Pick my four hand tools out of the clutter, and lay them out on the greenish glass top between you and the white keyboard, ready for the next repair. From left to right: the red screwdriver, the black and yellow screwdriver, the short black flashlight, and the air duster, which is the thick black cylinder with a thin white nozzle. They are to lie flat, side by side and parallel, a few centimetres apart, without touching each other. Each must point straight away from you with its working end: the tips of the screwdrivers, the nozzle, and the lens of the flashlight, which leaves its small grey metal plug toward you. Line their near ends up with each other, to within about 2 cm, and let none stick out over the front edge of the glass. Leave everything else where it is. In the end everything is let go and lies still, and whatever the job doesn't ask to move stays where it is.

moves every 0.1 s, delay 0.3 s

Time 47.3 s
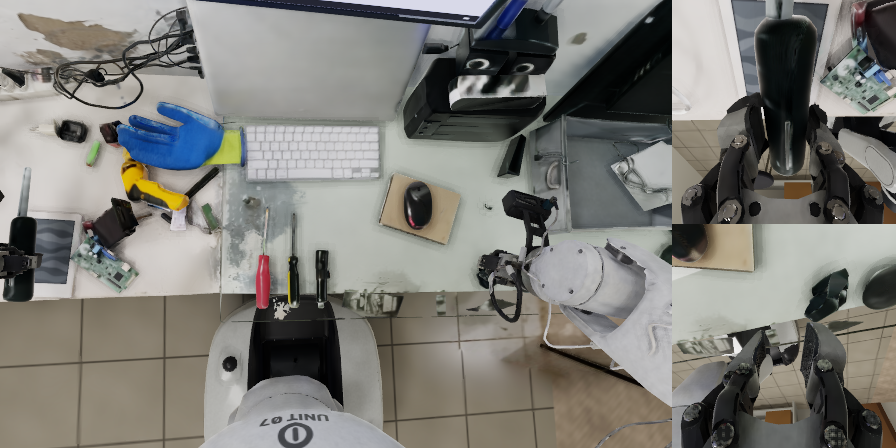C581 R590662249502600508597500476035e601539195 L381676252500600505600500499036e384552197

L522485498
L529482498501500499490
L532483498
L534485498
L535487498
L536490498500501499490
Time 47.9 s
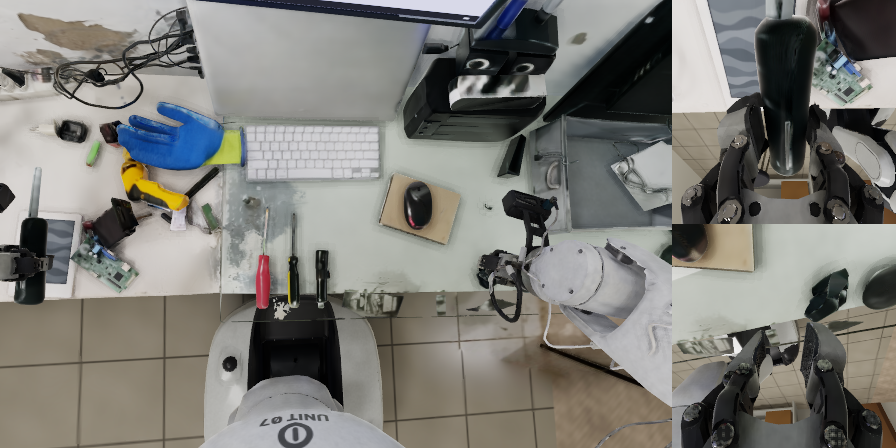C581 R590662249502600508597500476035e601539195 L390671251501600505600499500036e386548196

L537492498
L536494498
L536497497
L537499497500501499490
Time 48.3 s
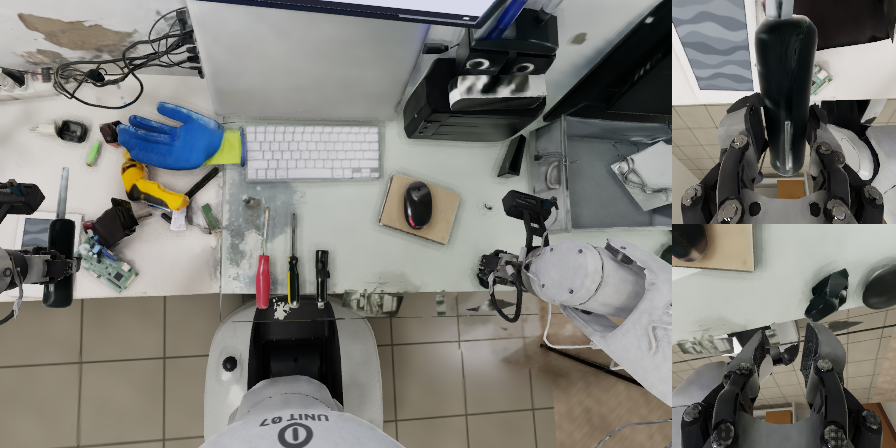C581 R590662249502600508597500476035e601539195 L404666250502600505600498500036e388545195

L537499497
L537499497
L537500497500500499490
L537500497e503507515
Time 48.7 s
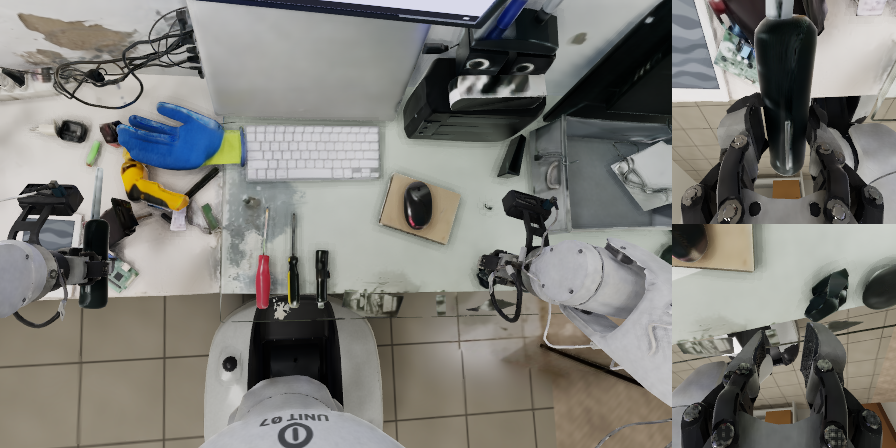C581 R590662249502600508597500476035e601539195 L419665250503600506600497500036e390544199

L537500497e504508517
L538500497
L537501497500501499490
L537501497
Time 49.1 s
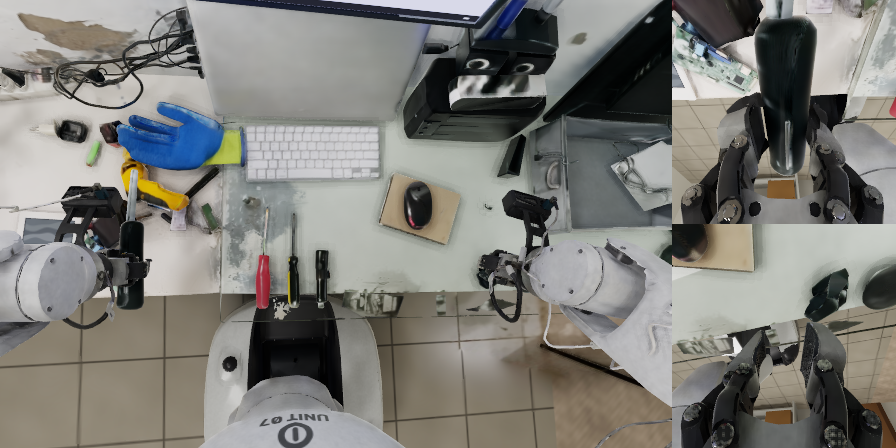C581 R590662249502600508597500476035e601539195 L433664249503600506600497501036e393546205

L537501497500501499490
L537501497
L536501498500501499490
L537501498
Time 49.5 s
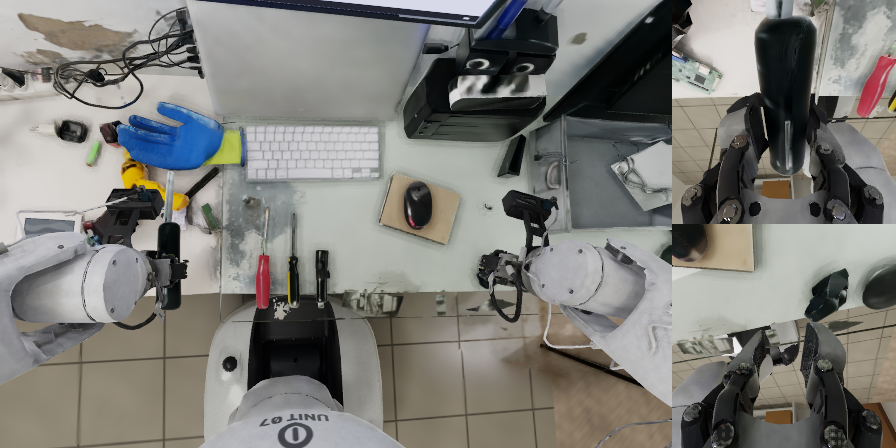C581 R590662249502600508597500476035e601539195 L448664249505600506600495501036e397547213

L536501498500500499490
L537501498500501498490
L536502499
L537502499e534497515
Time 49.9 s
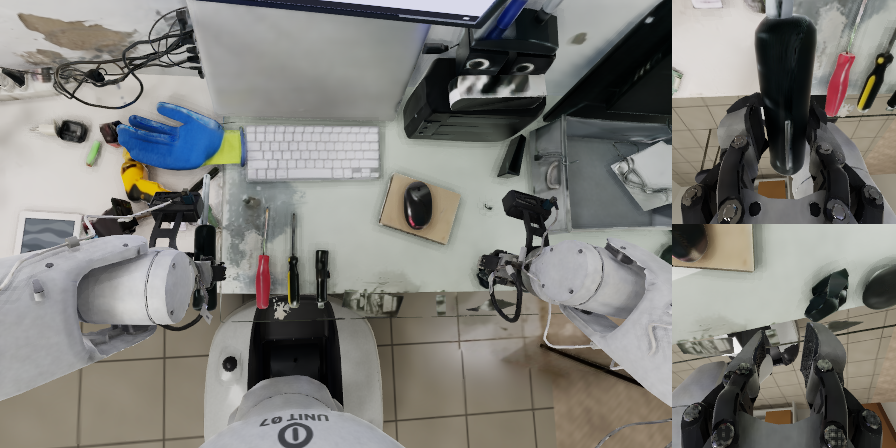C581 R590662249502600508597500476035e601539195 L463665248506600506600494501036e405549221

L537501499500500499490e537495513
L537500500
L536501500
L536502499500501499490
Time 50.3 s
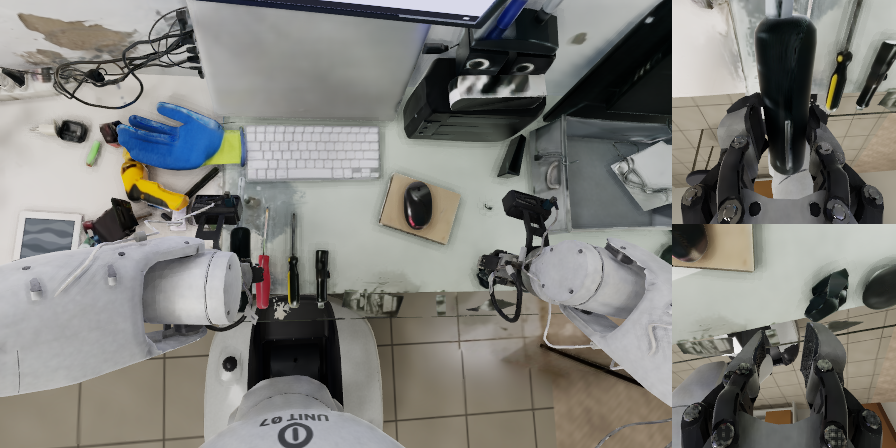C581 R590662249502600508597500476035e601539195 L478665247508600505600492501036e415550228

L537502499e534500506
L537502499e537498504
L537501501501501499490
L537502501
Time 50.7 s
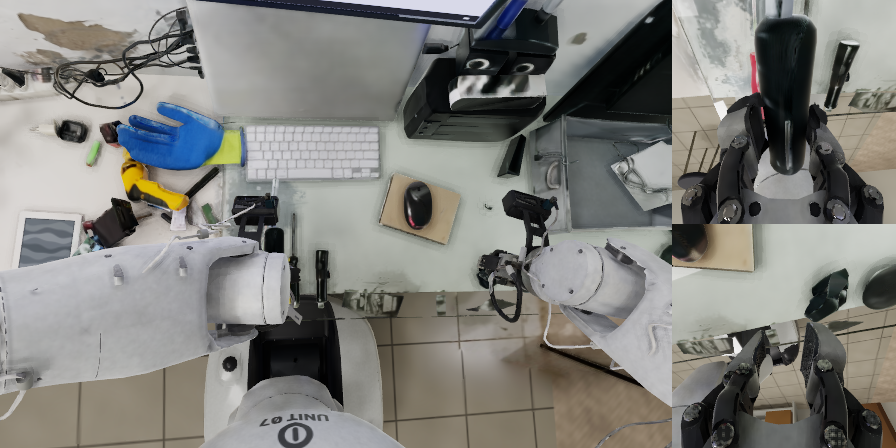C581 R590662249502600508597500476035e601539195 L493666247510599505600490501036e428550232

L537505499
L537507499e537505500
L536508499e537505498
L533511501
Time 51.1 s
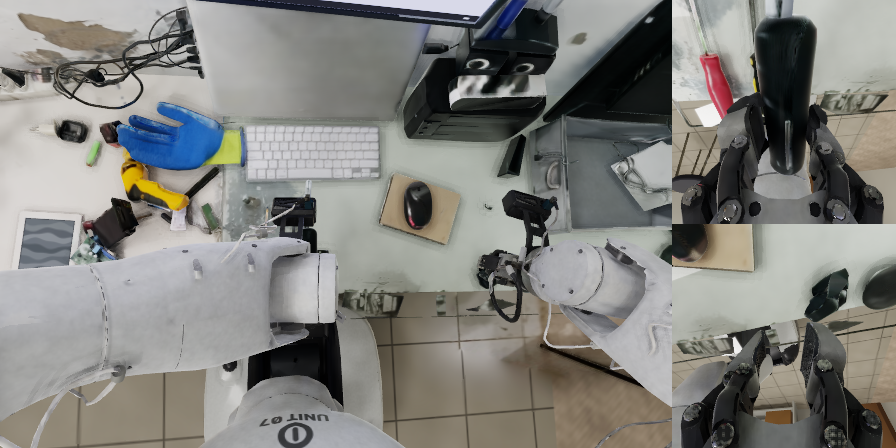C581 R590662249502600508597500476035e601539195 L507667247511599505599489500036e441551234

L532514501
L525518499500499502490
L520519499500499503490
L513518500500500503490
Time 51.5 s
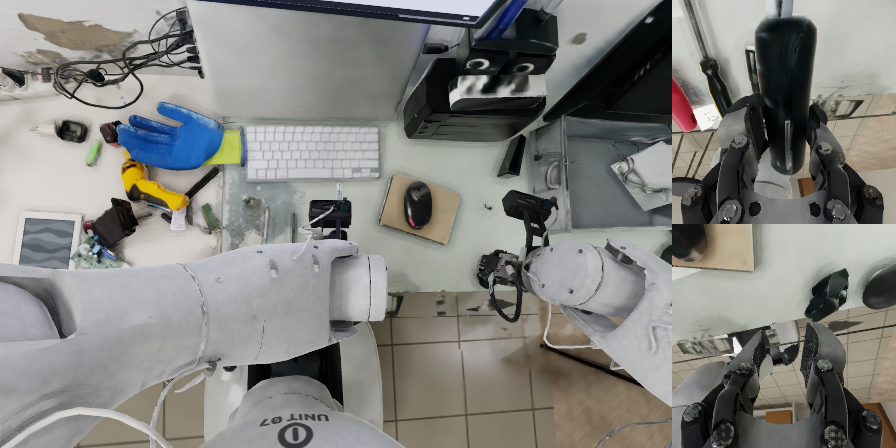C581 R590662249502600508597500476035e601539195 L521671246511599505599489500036e455555235

L508517501500500503490
L504515501500500503490
L503514500500500503490
L501511500500499503490
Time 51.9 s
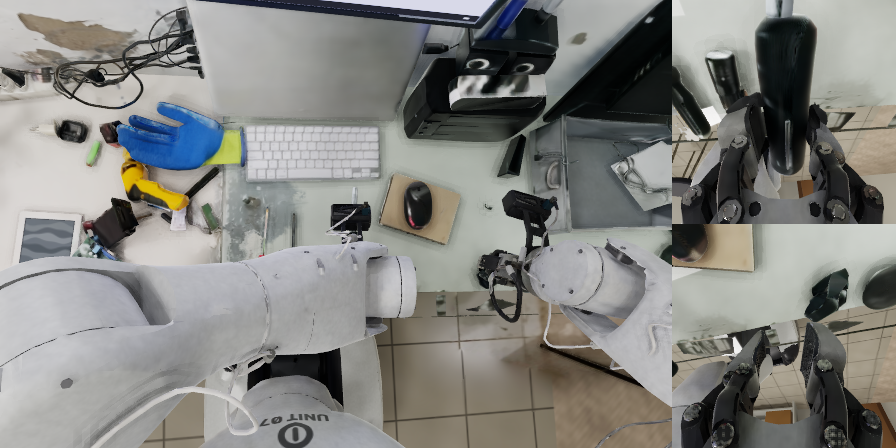C581 R590662249502600508597500476035e601539195 L528678246507600505600493501036e464562235

L501510500
L500506501e500509503
L500505501500500502490e500509504
L500506501
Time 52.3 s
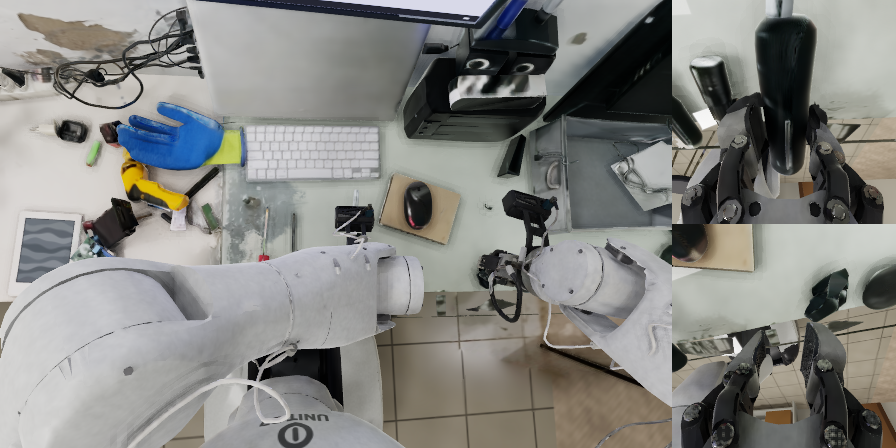C581 R590662249502600508597500476035e601539195 L530683246504600505600496501036e469566235

L501506500
L500507500500500502490
L501507501
L500505500
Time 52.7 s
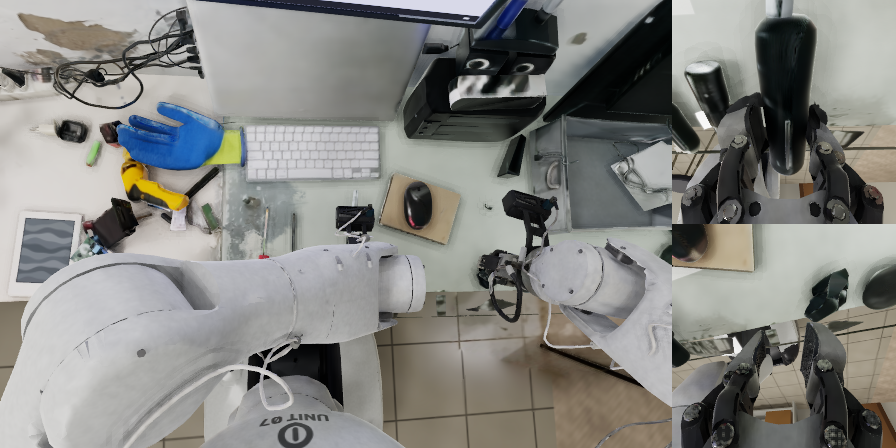C581 R590662249502600508597500476035e601539195 L530685246502600505600498501036e469569236

L499502501
hold
hold
hold
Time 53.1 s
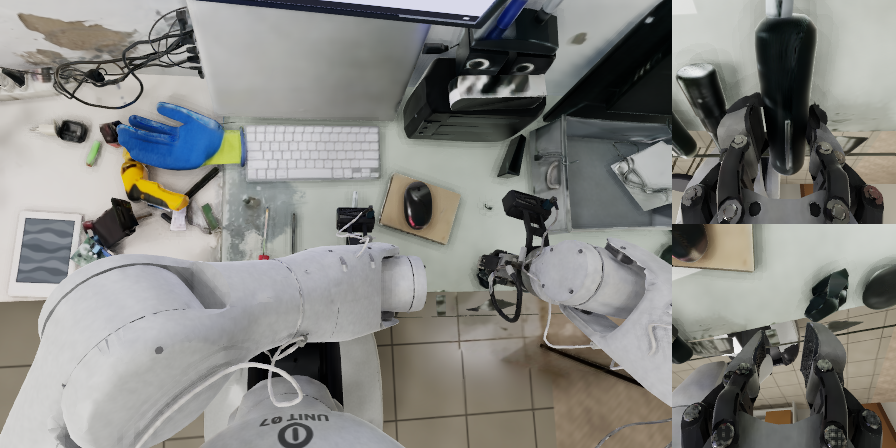C581 R590662249502600508597500476035e601539195 L530687246500600505600500501036e471571236

hold
L500500500500500501517
L500500500500500501517
L500500500500500500515
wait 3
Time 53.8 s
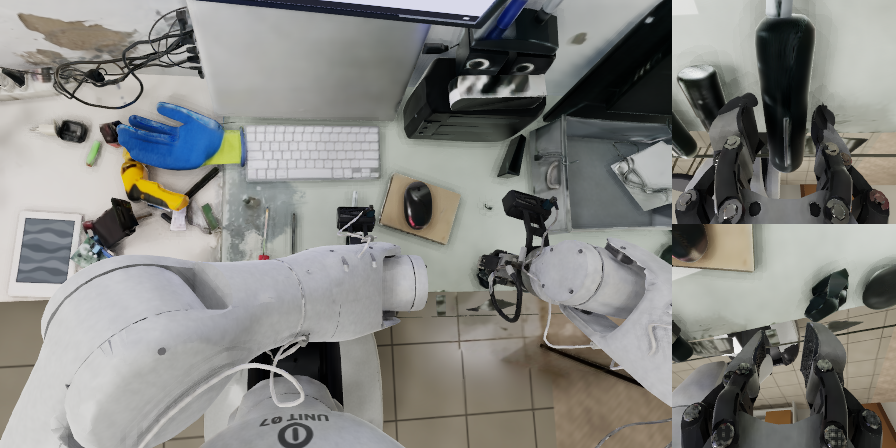C581 R590662249502600508597500476035e601539195 L530687246500600505600500501050e471571236

hold
L500497500
L500494500
L500485500
L499478500
L499472501
L499469501
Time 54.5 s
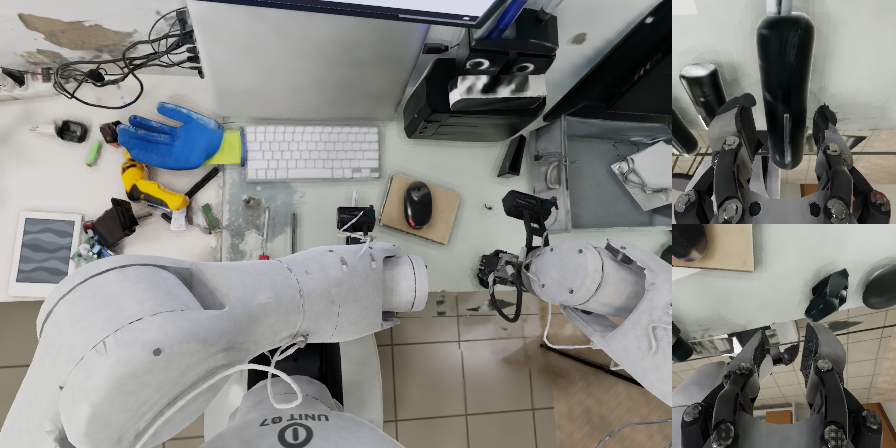C581 R590662249502600508597500476035e601539195 L530686246500600505600500501051e470570236

L493470502
L488472502501500499500
L479475502
L474478502501500499500e480468489
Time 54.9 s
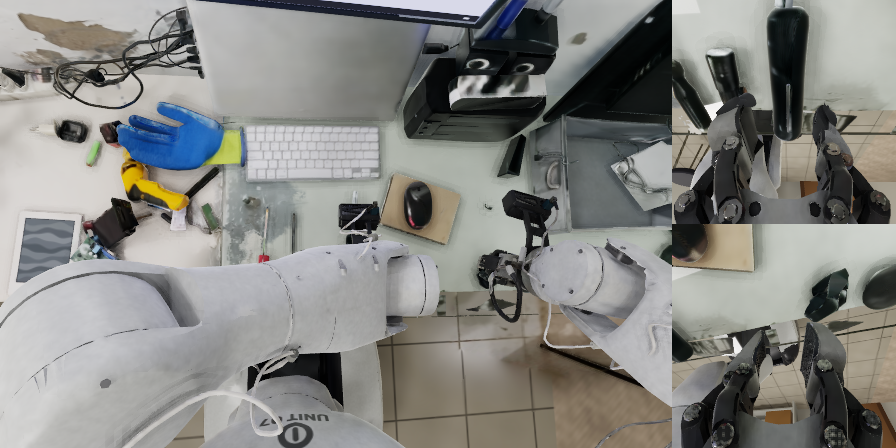C581 R590662249502600508597500476035e601539195 L529675246500600505600500501051e467563235

L470481503502500498500e479467487
L466482505
L465485505501500499500
L466488504501500498500
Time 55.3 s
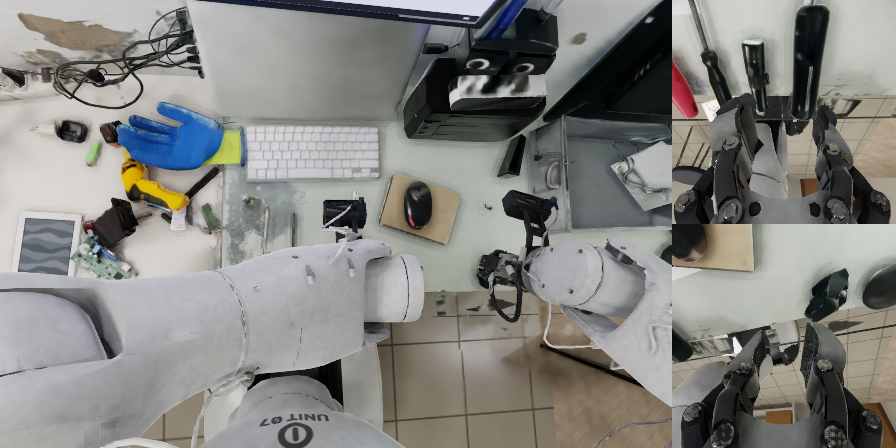C581 R590662249502600508597500476035e601539195 L521666246502600506600498501051e459553233

L464493503e477479486
L463495503502500499500e479480485
L461496505
L462496504502499499500
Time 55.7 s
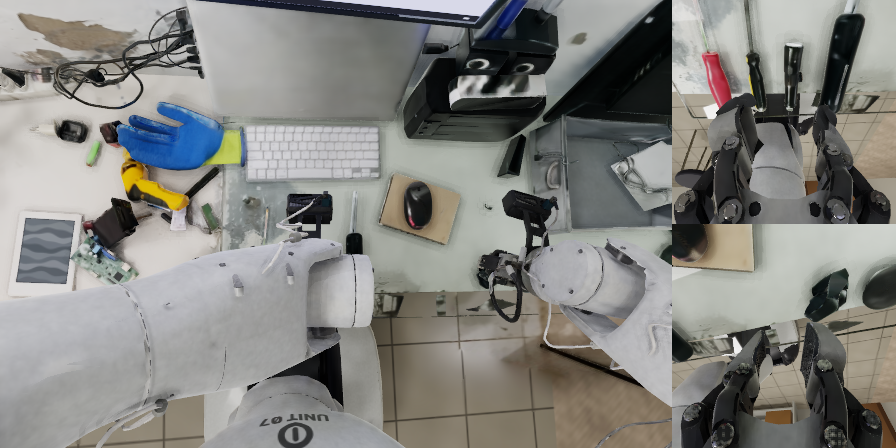C581 R590662249502600508597500476035e601539195 L508661247505600507600495501051e447545229

L463496503
L463496503501500499500
L464497503501500498500
L463497503501499498500
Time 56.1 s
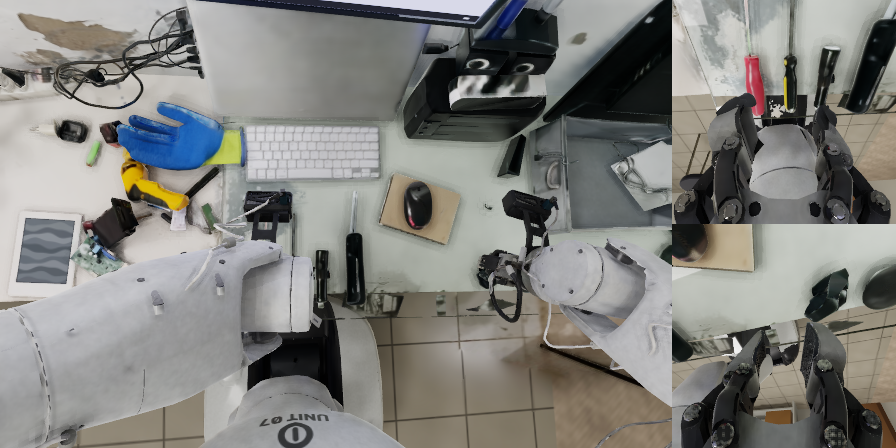C581 R590662249502600508597500476035e601539195 L493660249506599510600494500051e437540225

L477498501
L481498501
L479497502501500499500
L477497502e476501491
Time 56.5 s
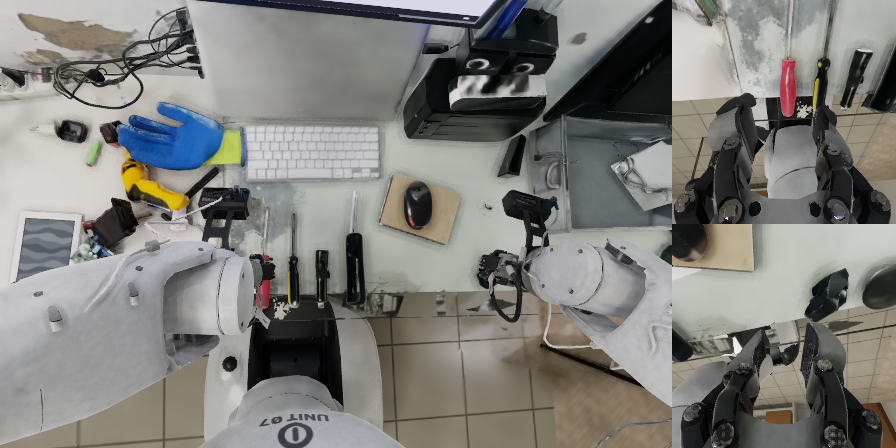C581 R590662249502600508597500476035e601539195 L479659250508599512600492500051e425538220

L487498501e484502495
L490499500
L488499501501500500500
L488499501
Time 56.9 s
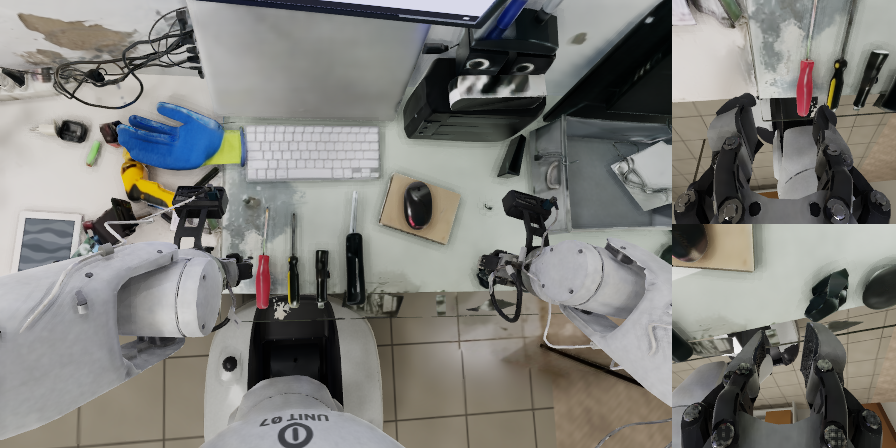C581 R590662249502600508597500476035e601539195 L472658250509599513600491500051e418537217

L491498501
L492498500
L494499501
L494499500501500499500
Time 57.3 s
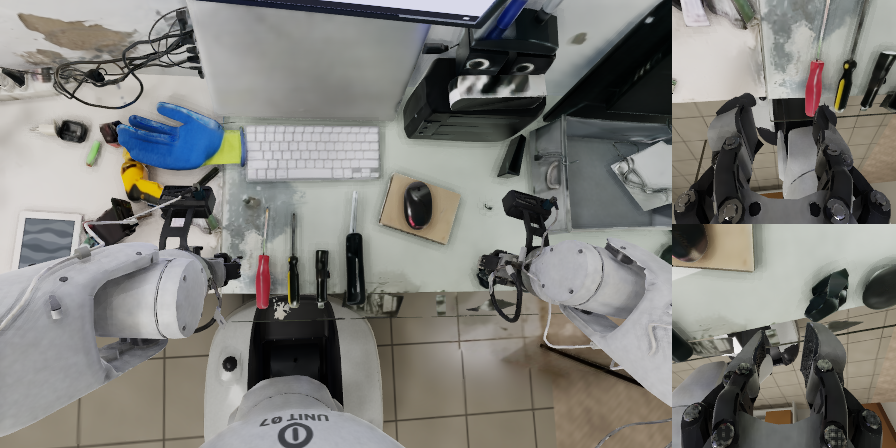C581 R590662249502600508597500476035e601539195 L468658251509599513600491500051e414537216

L494499501
L494499501
L497499500
hold
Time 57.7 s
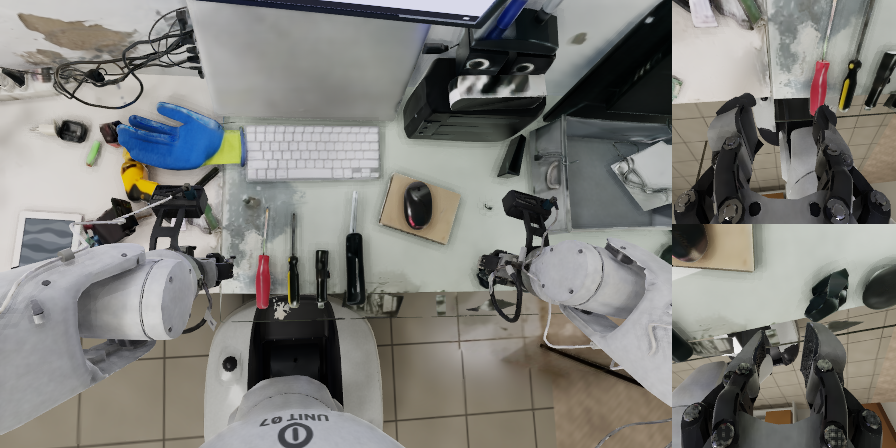C581 R590662249502600508597500476035e601539195 L465658251510599514600490500051e412537214

hold
hold
hold
hold
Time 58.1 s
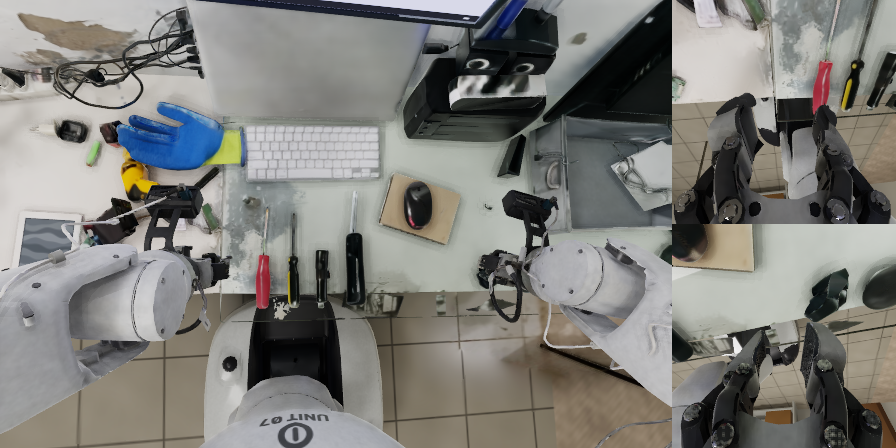C581 R590662249502600508597500476035e601539195 L464657251510598514600490500051e411537213

hold
hold
hold
hold
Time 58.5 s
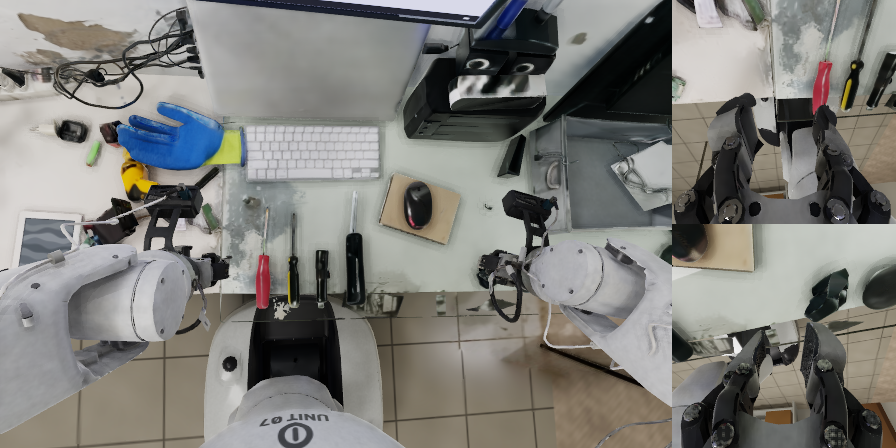C581 R590662249502600508597500476035e601539195 L464657251510598514600490500051e411537213

hold
hold
hold
hold
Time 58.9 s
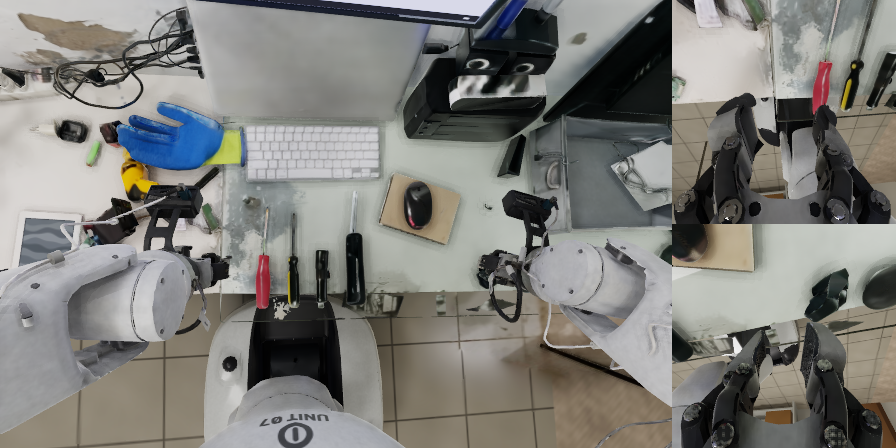C581 R590662249502600508597500476035e601539195 L464657251510598514600490500052e411537213

hold
hold
hold
hold
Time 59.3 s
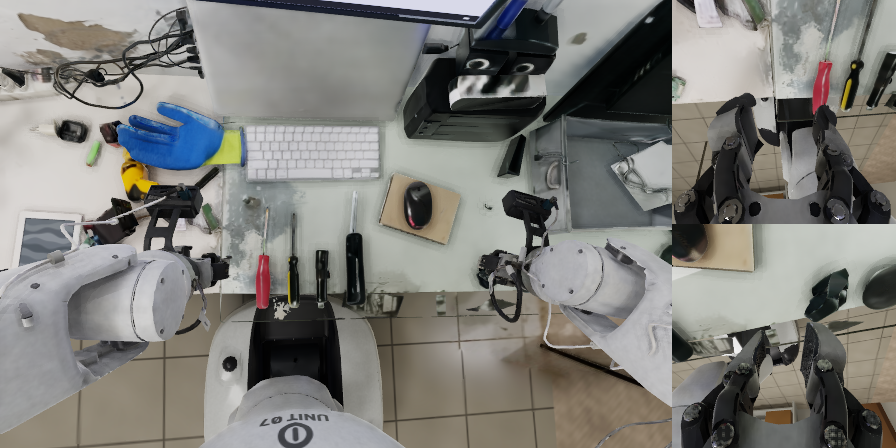C581 R590662249502600508597500476035e601539195 L464657251510598514600490500052e411537213

done
